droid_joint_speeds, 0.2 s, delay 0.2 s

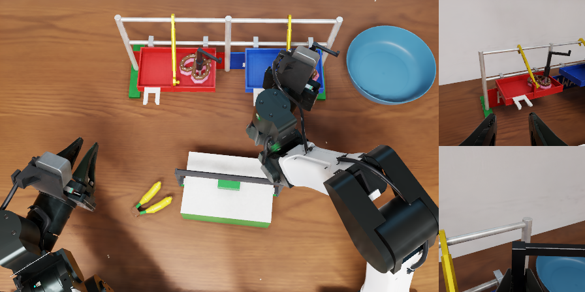R joints 35 114 54 62 64 -3, 459 -131 199, 86 -50 0, -50 -86 1, 7. L joints 33 32 12 17 55 1, 257 257 239, 93 -36 -3, -36 -93 0, 24. Camera 28 32 901, 33 1 -94, 1 -100 -1

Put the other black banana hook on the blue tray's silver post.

[0.00, 0.00, 0.00, 0.00, 0.00, 0.00, 1.00, 0.00, 0.00, 0.00, 0.00, 0.00, 0.00, 0.73]
